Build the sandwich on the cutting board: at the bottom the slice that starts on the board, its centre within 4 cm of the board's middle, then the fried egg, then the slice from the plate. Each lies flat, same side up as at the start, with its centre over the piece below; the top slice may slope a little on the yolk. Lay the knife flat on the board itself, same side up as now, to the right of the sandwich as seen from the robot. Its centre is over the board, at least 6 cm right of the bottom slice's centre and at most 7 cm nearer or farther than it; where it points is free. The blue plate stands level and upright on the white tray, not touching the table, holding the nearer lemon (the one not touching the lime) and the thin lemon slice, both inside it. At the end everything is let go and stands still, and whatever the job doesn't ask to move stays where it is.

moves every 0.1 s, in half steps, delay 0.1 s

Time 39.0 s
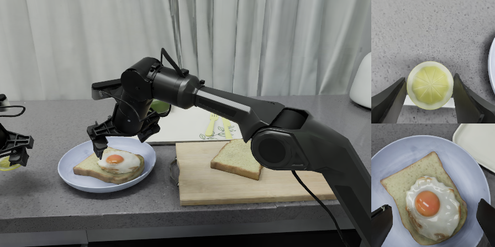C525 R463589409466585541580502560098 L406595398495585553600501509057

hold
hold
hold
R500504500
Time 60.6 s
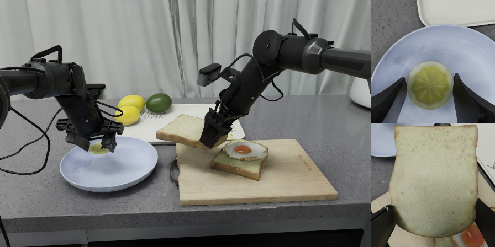C525 R517581408456587521548503588091 L450596415507589546599500484057

R551496510503506506500 L519500516504504504500
R550502506502504506500 L517500517506504504500
R558508507500504506500 L517502517506504504500
R564510507500506506500 L519504518506504504500
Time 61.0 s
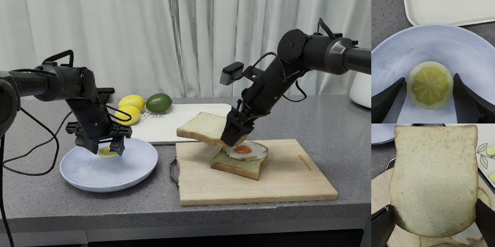C525 R528581409456587524551502586091 L455599417508589544598500483057

R562516507500506506500 L513506517506504504500
R552522506500504506500 L507506515508504505500
R542524505 L503504512508502505500
R530520506 L501502508507502507500
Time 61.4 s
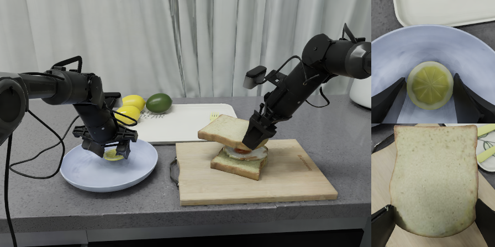C525 R539583409457587525554502584091 L457602419509589544598499482057

R515520507 L498502506505502506500
R505522508500502506500 L498498504506502504500
R499522508500502506500 L496496504506504504500
R499522508500502506500 L496496504506504504500
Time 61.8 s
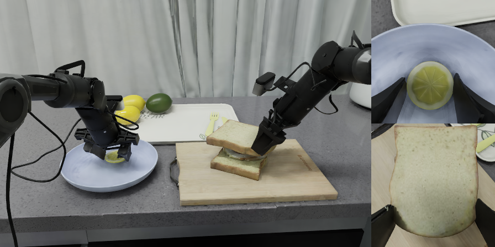C525 R543587409457587526554502584091 L457604419508589545598500482057

R499520508500502506500 L496494504506502504500
R497516508498502506500 L498494504504502504500
R495514508498502506500 L498494504504502504500
R493518507497502508500 L496496504506504504500
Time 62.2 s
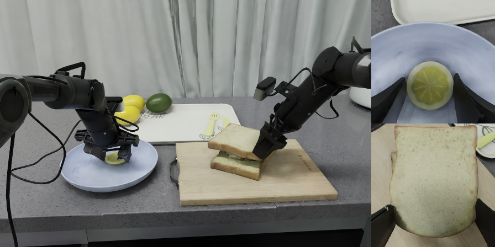C525 R544589409457587526554501584091 L457605419508589545598500482057

R493518507497502508500 L498494504506504504500
R493516507498502506500 L498494504506504504500
R493512507498502506514 L498490504506502504515
R493510507498502506509 L498490504506502504515
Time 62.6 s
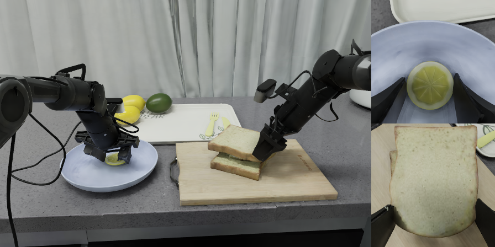C525 R544590409457586527554501584094 L457606419508589545598500482063

R493510507496502506505 L498490504504504504508
R494510505496502506500 L496490502504504504500
R494510505496502506500 L498492502504502504500
R496508504 L498492502
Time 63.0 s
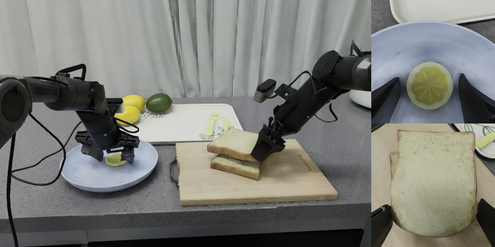C525 R543590410456586526554502584098 L457606419508589545598501482071

R498506502 L498492502
L500492502
L500492500
L500494500
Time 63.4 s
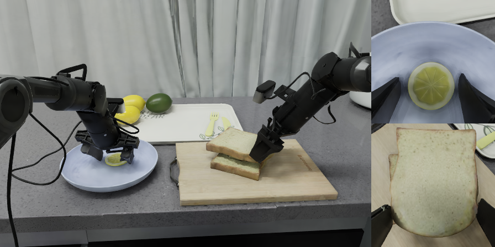C525 R543591410455585526554504584098 L457606419507589546598503481071

L500494500
hold
hold
hold
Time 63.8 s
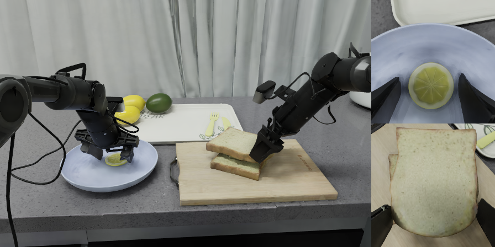C525 R543591410455585526555504584098 L457605419507588546598502481071

hold
R504492498 L500490500
R508484495 L500480500
R511478493 L500466502
R511472491 L498456500
R523442488 L498444502
R534416483 L498436502
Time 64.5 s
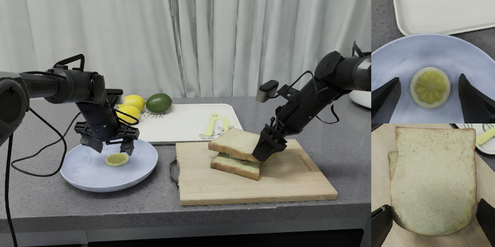C525 R545590410454586525555505583098 L457599420507588547598502481071

R522430504504514500495 L494438526504500500513
R502460524504528502495 L492446546508498499513
R486488549502540504492 L491460563512496497513
R475498564503544506492 L488476573510496499507
